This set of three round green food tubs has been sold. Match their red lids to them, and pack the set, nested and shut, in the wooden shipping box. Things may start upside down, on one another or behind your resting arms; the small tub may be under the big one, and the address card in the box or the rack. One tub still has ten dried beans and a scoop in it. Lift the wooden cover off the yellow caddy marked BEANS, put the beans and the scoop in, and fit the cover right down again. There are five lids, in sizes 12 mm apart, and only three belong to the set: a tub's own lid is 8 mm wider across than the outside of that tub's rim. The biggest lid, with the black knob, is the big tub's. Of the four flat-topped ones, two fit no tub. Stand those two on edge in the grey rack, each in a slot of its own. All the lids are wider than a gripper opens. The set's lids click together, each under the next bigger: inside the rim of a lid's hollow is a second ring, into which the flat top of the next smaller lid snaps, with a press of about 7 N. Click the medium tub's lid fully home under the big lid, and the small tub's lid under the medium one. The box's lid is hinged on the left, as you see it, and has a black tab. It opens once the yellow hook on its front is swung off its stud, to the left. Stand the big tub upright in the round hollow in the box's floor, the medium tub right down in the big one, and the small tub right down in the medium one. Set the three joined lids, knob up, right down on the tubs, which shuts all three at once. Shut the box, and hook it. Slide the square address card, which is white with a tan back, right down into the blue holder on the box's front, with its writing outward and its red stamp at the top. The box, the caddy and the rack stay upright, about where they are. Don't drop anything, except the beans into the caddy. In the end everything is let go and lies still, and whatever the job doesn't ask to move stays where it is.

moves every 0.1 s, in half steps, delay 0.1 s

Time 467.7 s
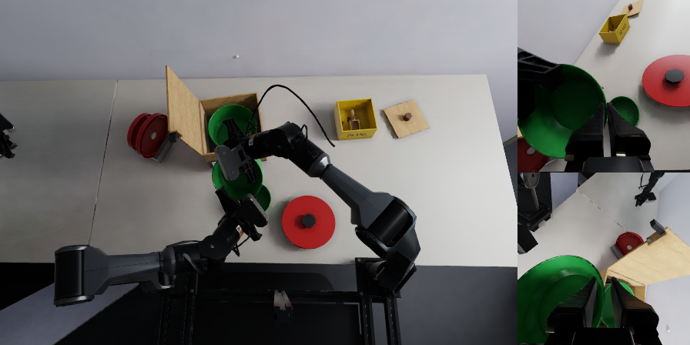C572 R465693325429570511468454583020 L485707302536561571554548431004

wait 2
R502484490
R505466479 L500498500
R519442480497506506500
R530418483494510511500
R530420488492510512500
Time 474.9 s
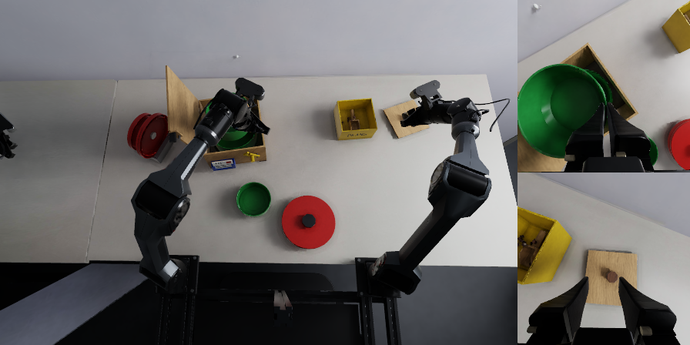C572 R614741375482586547593500537043 L482711360513593536588506453004

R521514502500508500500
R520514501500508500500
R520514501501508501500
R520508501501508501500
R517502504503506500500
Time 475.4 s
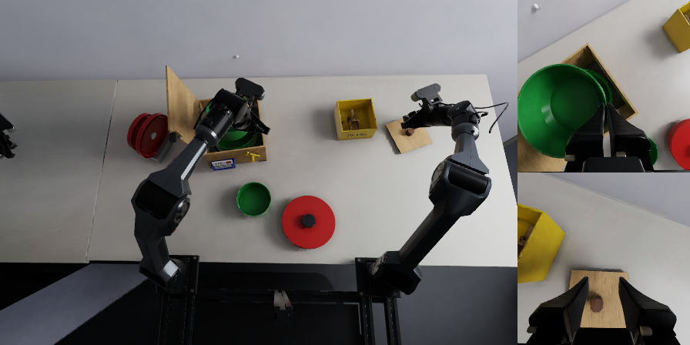C572 R616744375483587547594500534043 L482711360513593536588506453004

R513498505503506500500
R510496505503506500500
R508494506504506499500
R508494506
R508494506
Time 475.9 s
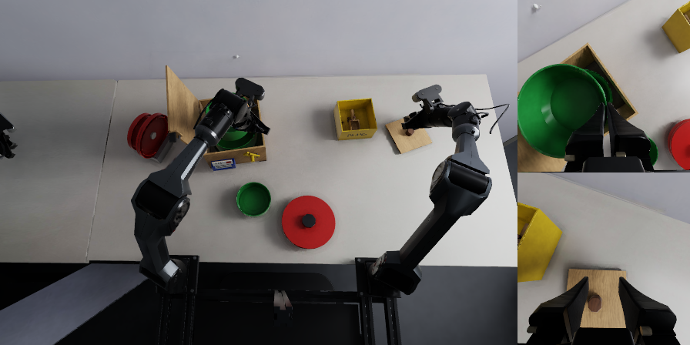C572 R617745375483587547594500533043 L482711360513593536588506453004

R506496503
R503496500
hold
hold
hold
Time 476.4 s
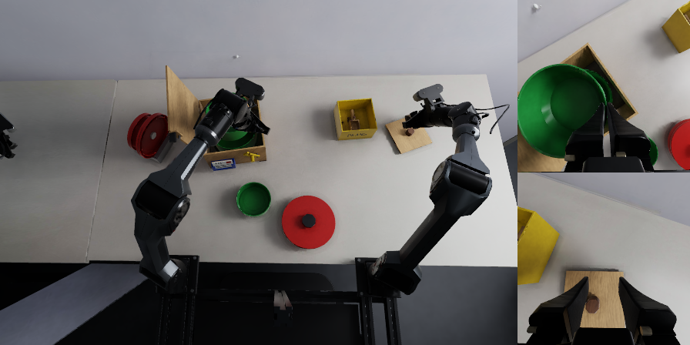C572 R618745375484586548595500532043 L482711360513593536588506453004

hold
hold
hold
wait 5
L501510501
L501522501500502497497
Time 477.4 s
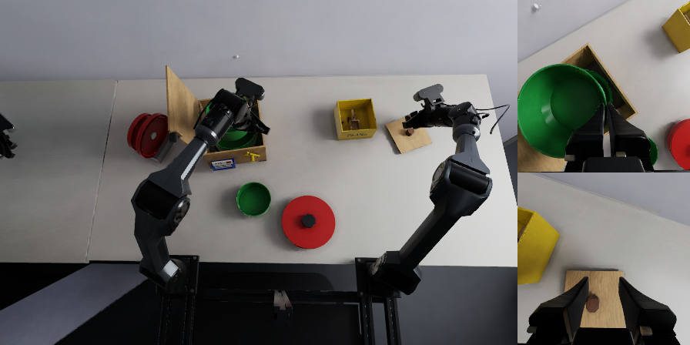C572 R618745375484586548595500532043 L482711360513593536588506453004

L500544503
L501562504
L501570504
L503572506
L501552504
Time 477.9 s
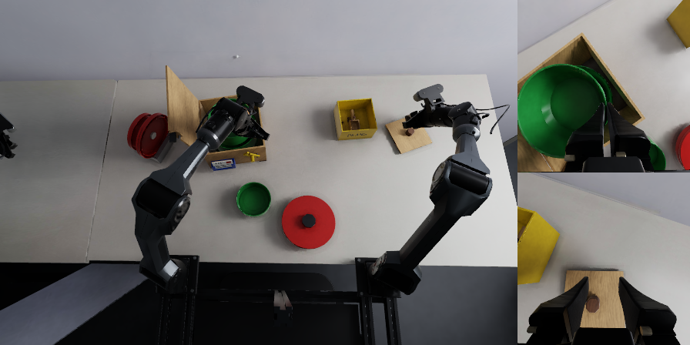C572 R618745375484586548595500532043 L482721359514593535587505451004

L501544504
L501538504
L501538504
L500534503
L500526503
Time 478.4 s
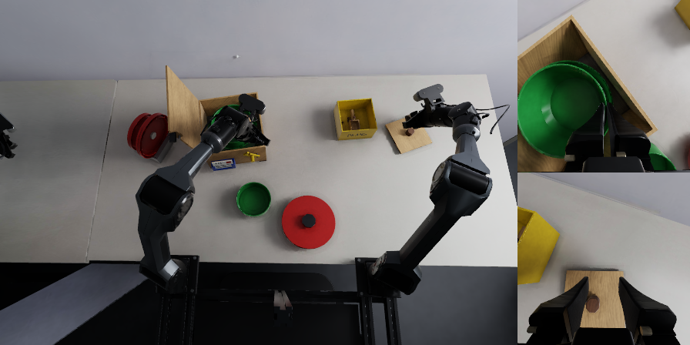C572 R618745375484586548595500532043 L482730359515592535587505451004

L498520504
L498520504
L497518503
L497520503
L497520503
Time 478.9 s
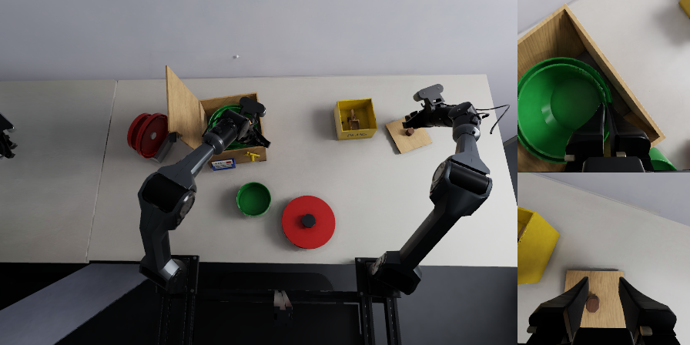C572 R618745375484586548595500532043 L483734359515592535587505451004

L497520503
L499514501
L499512501
L499510499
L499508499
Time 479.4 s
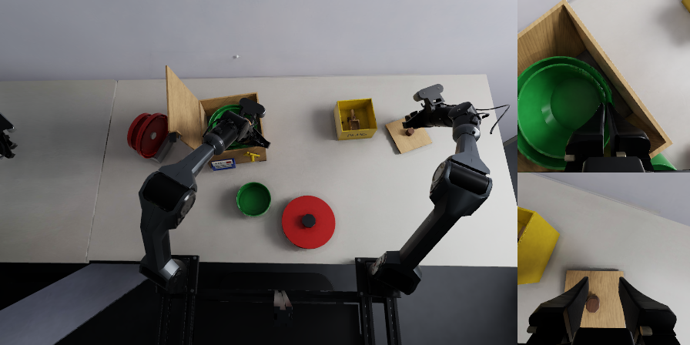C572 R618745375484586548595500532043 L482735360515592536587505451004

L499508499
L499508499
L499508499
L499506499
L499504499
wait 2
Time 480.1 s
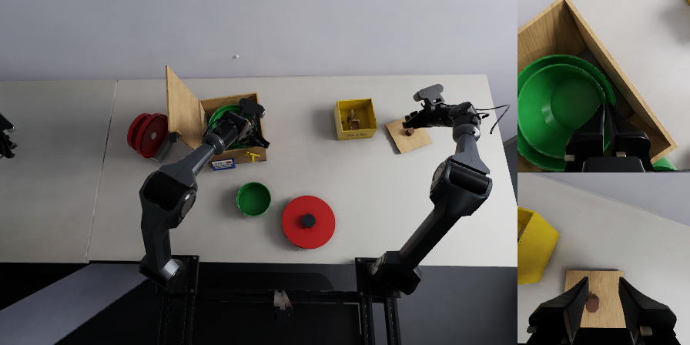C572 R618745375484586548595500532043 L482736360514592536587505452004

L497502500499498501497
L497500500499498501514
L496498501499500501508
hold
hold
hold
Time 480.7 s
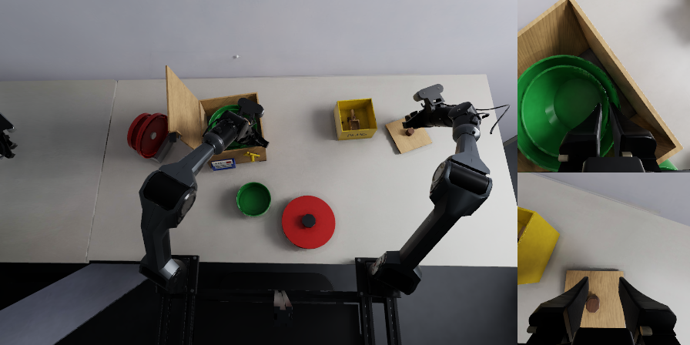C572 R618745375484586548595500532043 L481736361514592536588506452011

hold
hold
hold
hold
hold
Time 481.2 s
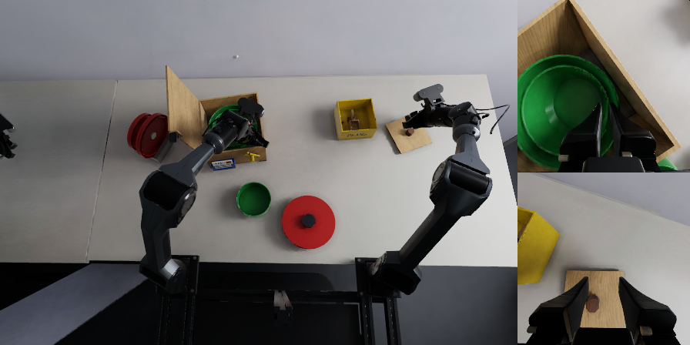C572 R618745375484586548595500532043 L481736360513593535588505452011

hold
R501502477
R503504459499498501500
R505504452
R505502458
R501500466
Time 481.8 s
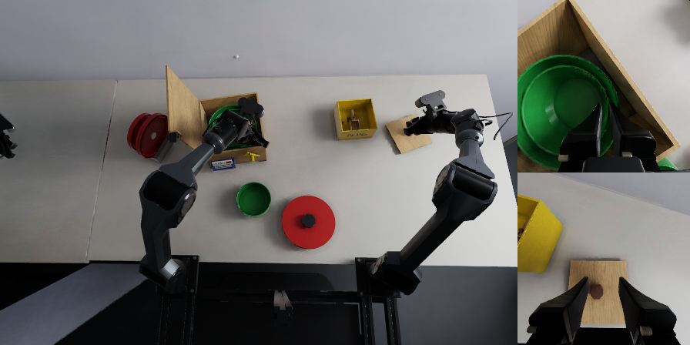C572 R618745369483587547595501531043 L481736360513593535588505452011

R500500473
R499502479
R499502482
R499502482
R499502482
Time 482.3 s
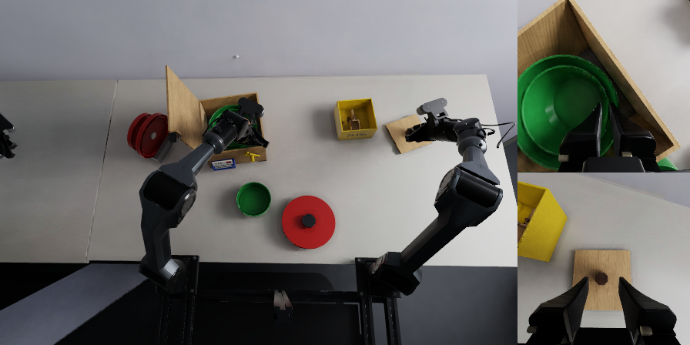C572 R618745364483586548595501531043 L481736360513593535588505452011

R501502483499498499500
R500502489
R500502494
hold
hold
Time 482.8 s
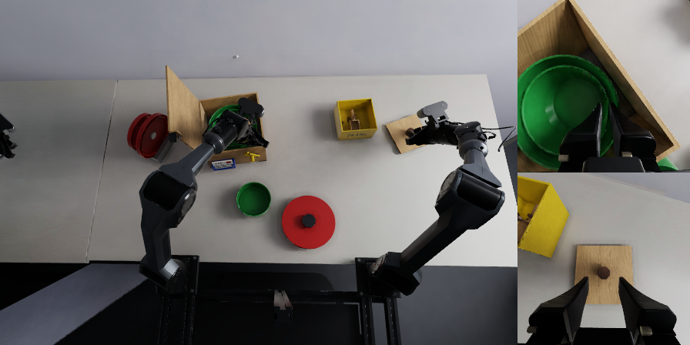C572 R618745361483586547595501531043 L481736360513593535588505452011

hold
R498514504
R497526511
R494534514
R492530512
R491526514
R489522515
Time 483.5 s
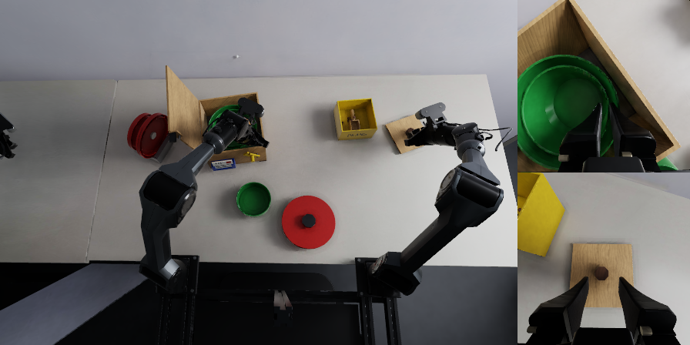C572 R618749362484587547595500531043 L481736360513593535588505452011

R491522517
R492522518
R494520517
R494520517
R495516515
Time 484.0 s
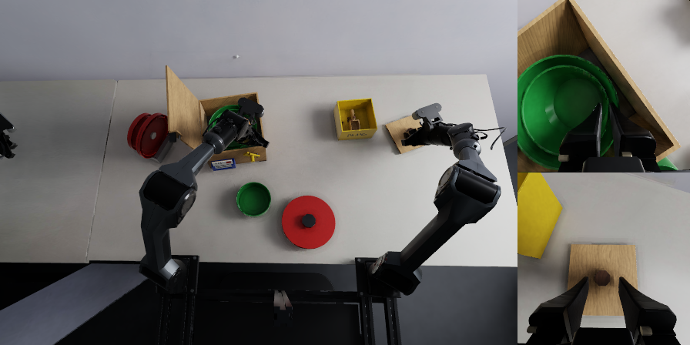C572 R618752363484587547595500531043 L481736360513593535588505452011

R495512513
R495508510
R495506510
R494506508
R494506508
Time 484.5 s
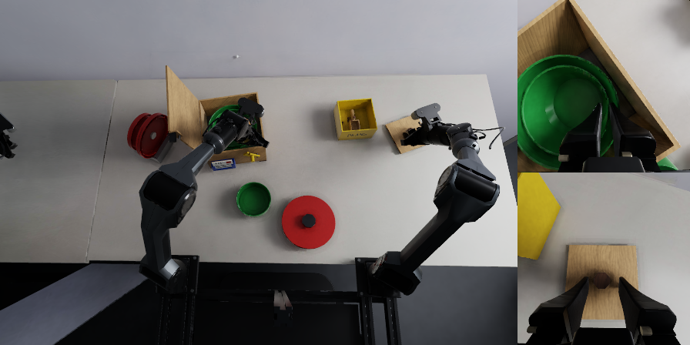C572 R618753364484587547595500531043 L481736360513593535588505452011

R495504507
R497502506
hold
hold
R500500500500500500460
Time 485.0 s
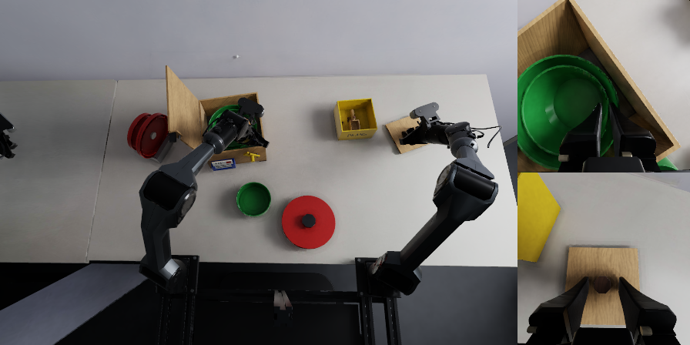C572 R617754365484587547595500532043 L481736360513593535588505452011

R500500500499500499460
R499500499499500499473
R499500499500500500480
R500500500500500500480
R500500500500500500480
R499480499 L500484500
R499460499 L501466499
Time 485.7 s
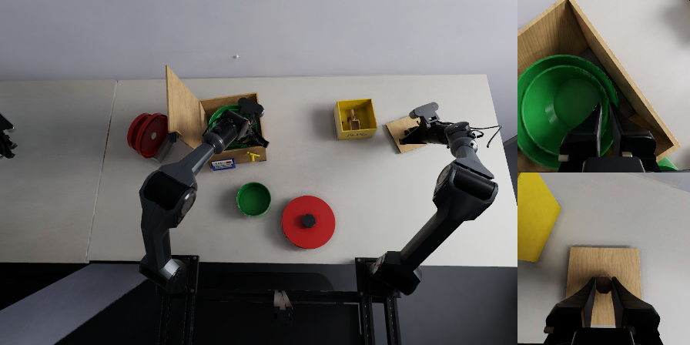C572 R617754365484587547595500532022 L481736360513593535588505452011

R488428508501508499490 L500436497503498500500
R477398519503514497490 L500410494
R453380532507520499490 L510392475514494501500
R436376540508524500490 L519390455521492502500
R426402535507520502490 L534428439516490499506
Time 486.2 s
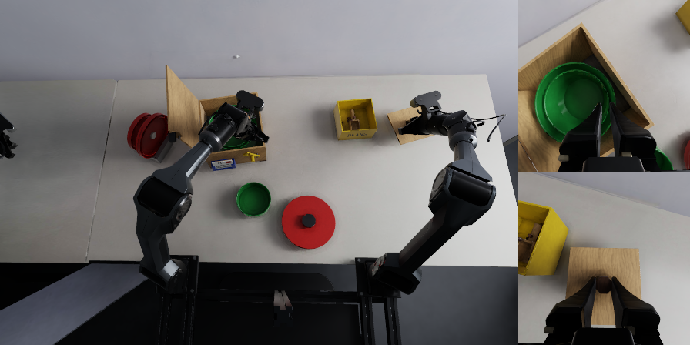C572 R612739369489586549597498524022 L482723359512592538588508454011

R424426529506514500490 L538468432507490496506
R427444524504512502490 L540494431502490496500
R453460516504508499490 L527500450500494497500
R450472514503508500490 L527504450500494494500
R440480512501508501490 L528510445500494494500
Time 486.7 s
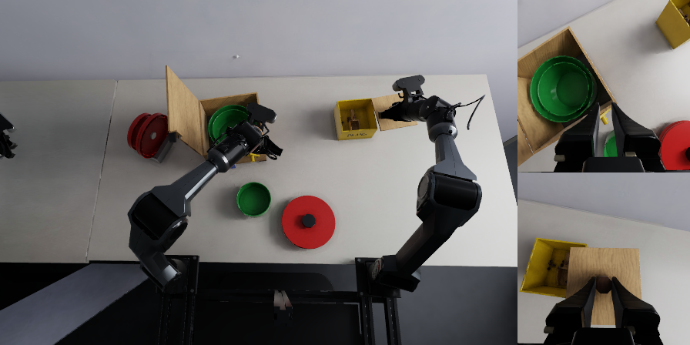C572 R596729374492586550599500515022 L489717347511590542591509458017

R429484514501510501490 L532514435499492493500
R443484512503506500490 L529508452500494494500
R443490509503506500490 L523512451500494494507
R440498509501508499490 L521518446500494494507
R430506507501510499490 L523526433497494494500
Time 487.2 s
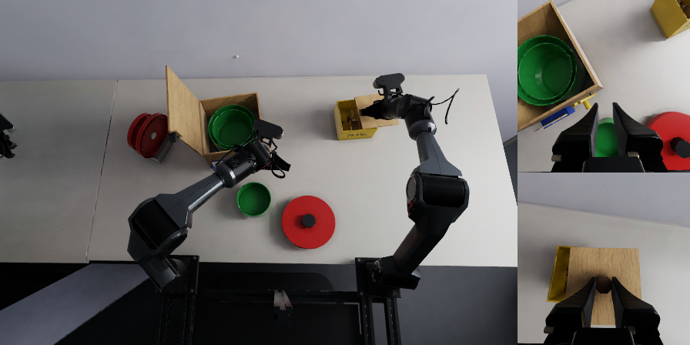C572 R581729376494587549599501510022 L494722334509591540593507463023

R449506504500508497490 L519516453499496496500
R465518503501506499490 L513518450499496496500
R474530505501506499490 L511522441499494496500
R476538506501506499490 L510530431499494496500
R484528504 L507532428499494496500
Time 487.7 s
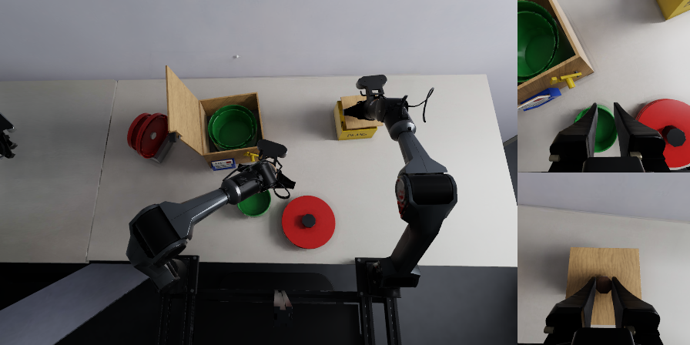C572 R572733377497587549600500506022 L496729321508593537594506466023

R491512502 L504528436500494497500
R501502501 L502524446502494496500
R506500503 L502518455502496496500
R506500503 L504510469
R506500500 L504510478
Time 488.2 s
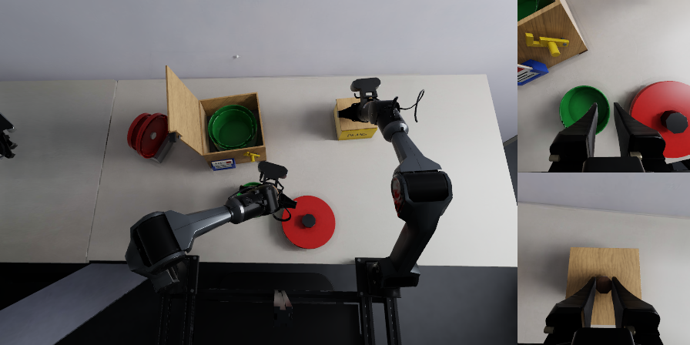C572 R569735377497587549600500506022 L496735310506593536595506470023

R506500500 L502512485
R504500499 L502512487502500496500
R503498500 L502512487
L502512487
L502514487
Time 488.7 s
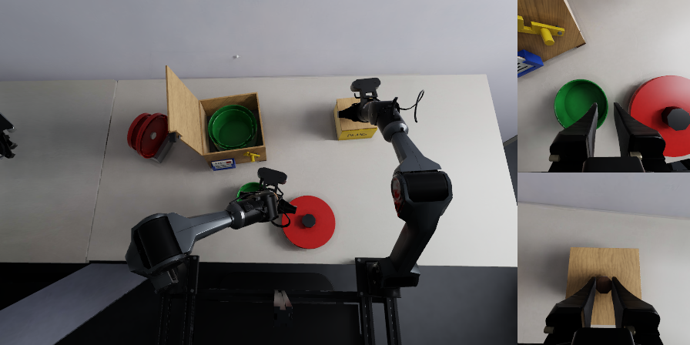C572 R570735377497587549600500506022 L496737307506593537596505471023

L500516489
L500514492501500499500
L502510493
L500508494
L500508494
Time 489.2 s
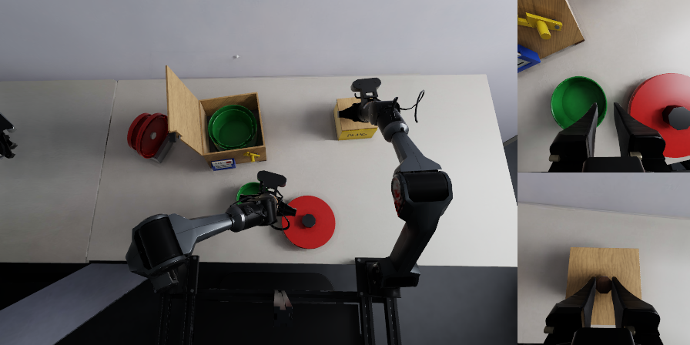C572 R570735377497587549600500506022 L496738306507593537596505471023

L500508494
L502506496
L500506497
hold
hold
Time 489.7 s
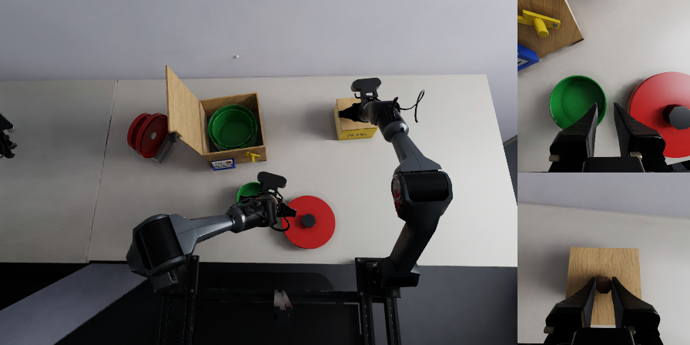C572 R570735377497587549600500506022 L496739306507592537596505471023

hold
hold
hold
R503500500
hold
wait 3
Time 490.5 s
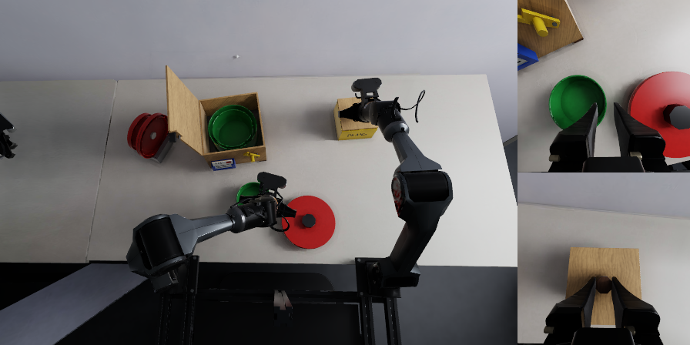C572 R570735377497587549600500505022 L496739306507592537596504471023

hold
R500502500
R500504500
R500506500501502501490
R500508500
R500510500
R499510501
R499510501
R499512501
